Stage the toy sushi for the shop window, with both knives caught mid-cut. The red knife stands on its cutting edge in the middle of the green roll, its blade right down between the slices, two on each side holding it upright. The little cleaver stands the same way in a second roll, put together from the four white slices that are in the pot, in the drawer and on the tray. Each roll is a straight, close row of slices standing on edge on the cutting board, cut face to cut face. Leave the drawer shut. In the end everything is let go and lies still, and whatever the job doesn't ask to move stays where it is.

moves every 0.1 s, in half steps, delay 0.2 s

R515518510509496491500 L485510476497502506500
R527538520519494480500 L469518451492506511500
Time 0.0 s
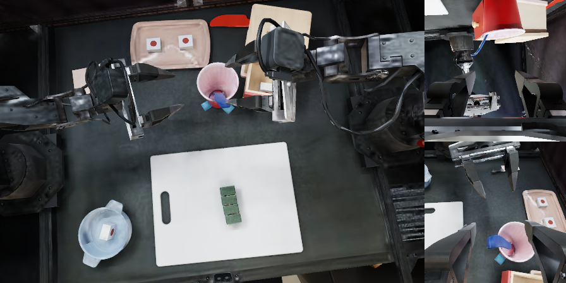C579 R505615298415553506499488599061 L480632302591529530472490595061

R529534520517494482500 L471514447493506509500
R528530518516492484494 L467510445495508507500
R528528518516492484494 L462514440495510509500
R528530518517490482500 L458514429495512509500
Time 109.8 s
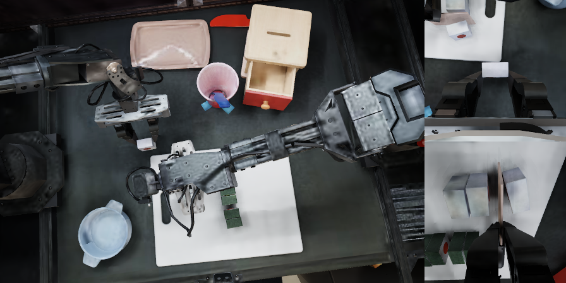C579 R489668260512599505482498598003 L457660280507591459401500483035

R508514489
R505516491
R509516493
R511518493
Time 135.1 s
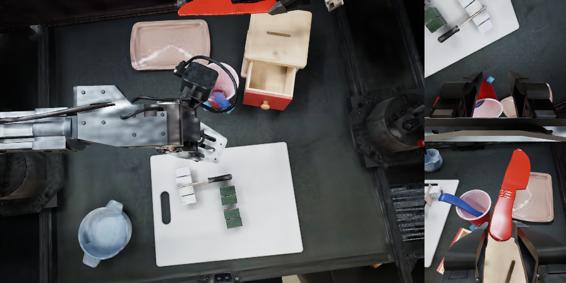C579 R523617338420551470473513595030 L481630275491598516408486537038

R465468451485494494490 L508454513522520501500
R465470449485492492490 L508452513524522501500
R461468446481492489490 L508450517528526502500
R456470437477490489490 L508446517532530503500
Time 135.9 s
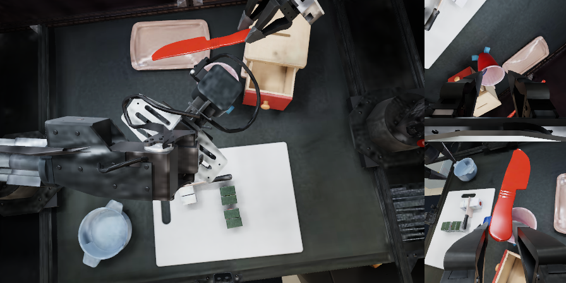C579 R511610319430553452470538587030 L484616279496590544424469557038

R466486455474490486490 L501476506512510498500
R469490459474488486490 L499492506506504499500
R471490462474488486490 L497494506
R473492466472490486490 L497494504
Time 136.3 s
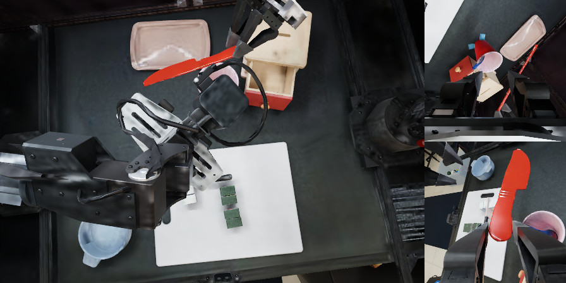C579 R505609310439551439470556577030 L485610280502584554430462561038

R473492466471490488490 L495494503
R476492470473490488490 L497494504
R478494471474490486490
R480496473474490486490
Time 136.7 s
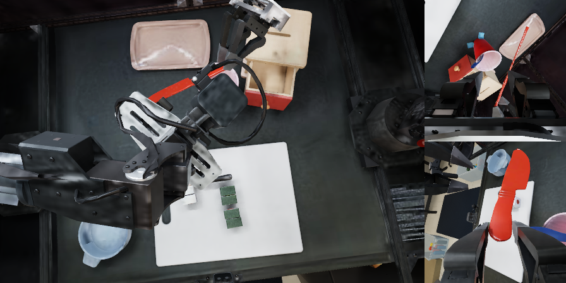C579 R502610304448546428472570565030 L484610281502584555430462561038

R481498475473488488490
R483498477473488488490
R486500482475490488490
R490492486483494493490
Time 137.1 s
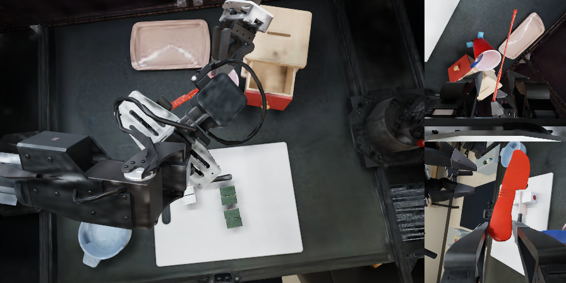C579 R499611300456539419477582552030 L484610281502583555430462561038

R491496491483494493490
R491496491481492493490
R491496493482494495490
R491498493482494495490
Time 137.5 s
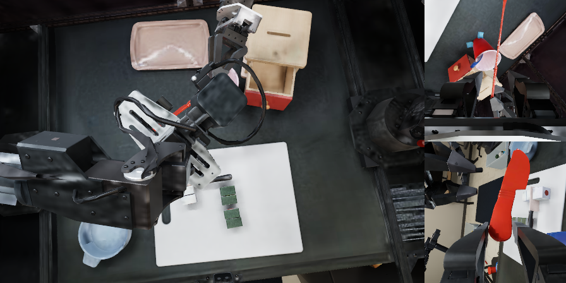C579 R498613298461534414480588544030 L484610281502583555430462561038

R493498493481492493490
R495496495484494496490
R494490497492496499490
R494488497
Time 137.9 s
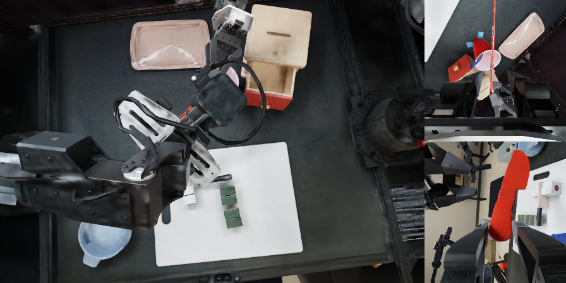C579 R497615297466527410485593533030 L484610281502583555430462561038

R496486499
R498488500
R498488500
R496492499
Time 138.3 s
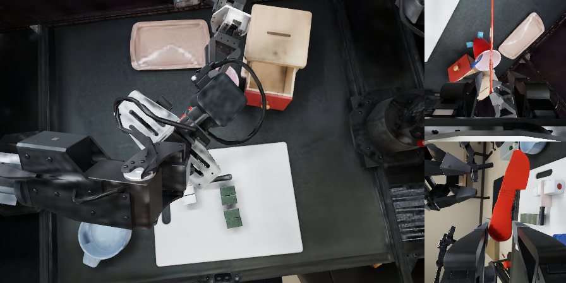C579 R497615297467526409485593532030 L484610281502583555430462561038

R498494498
hold
hold
hold
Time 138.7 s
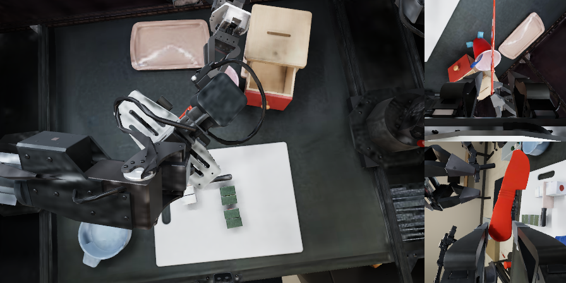C579 R497614297467525409484593532030 L484610281502583555430462561038

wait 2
L503520510501502504500
L506536517505506505500
L506534515505504505500
L505532521
L503532523
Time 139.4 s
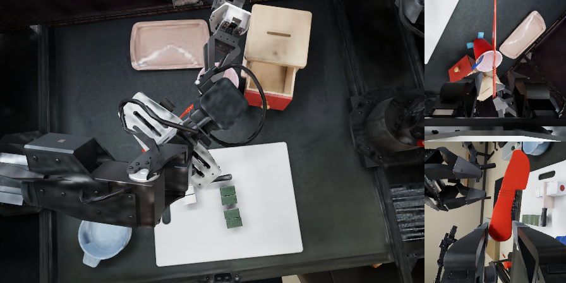C579 R497613297467525409484593532030 L485612282503583556432460562038

L503534525
L501526520
L501522518
L500520516
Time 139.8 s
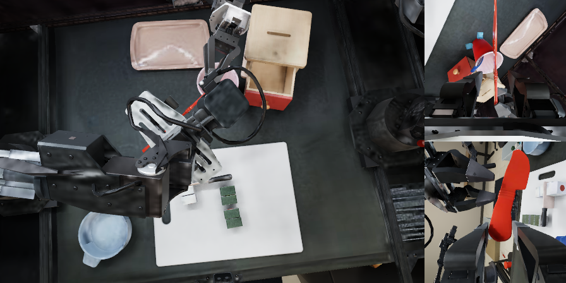C579 R497613297467525409484593532030 L485617284503582557433459562038

L500522516
L499522518
L500520516
L502518516
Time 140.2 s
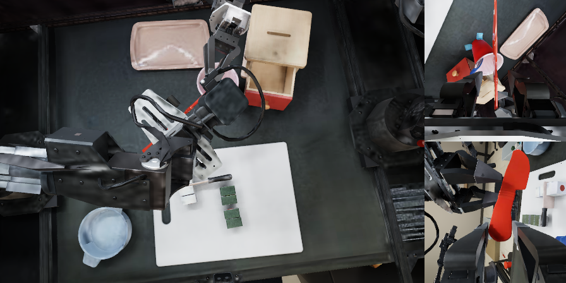C579 R497613297467525409484593532030 L485619286503582557434459563038

L500514514
L501510510
L499510508500498502462
L499508508500498502462
